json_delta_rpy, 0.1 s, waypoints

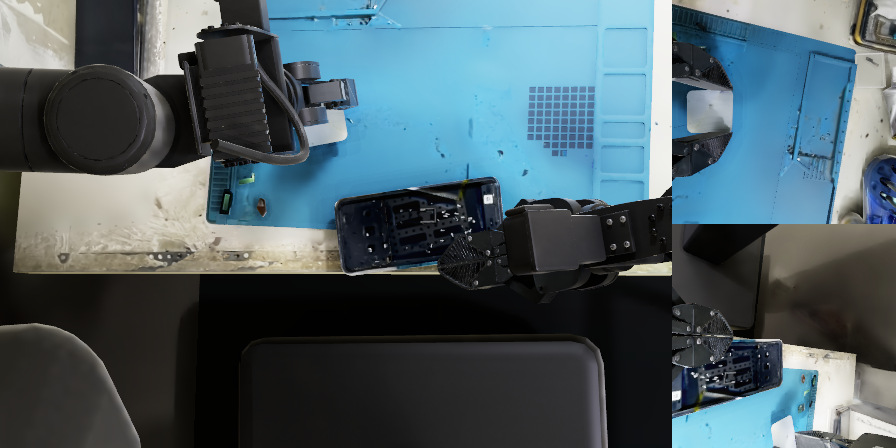R 209 -120 34, -9 78 -62, 99 13 1, 1. L 367 20 36, 24 1 -97, 13 -99 2, 49. Camera 147 -204 850, 11 24 -96, 2 -97 -24

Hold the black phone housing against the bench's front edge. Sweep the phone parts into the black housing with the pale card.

{"right": {"position": {"x": -60.7, "y": 91.8, "z": 0.6}, "rotation": {"roll": 0.5, "pitch": 0.5, "yaw": 0.2}, "grip": 0.00}, "left": {"position": {"x": 15.5, "y": 1.5, "z": 6.2}, "rotation": {"roll": 1.6, "pitch": -10.0, "yaw": -6.7}, "grip": 0.04}}
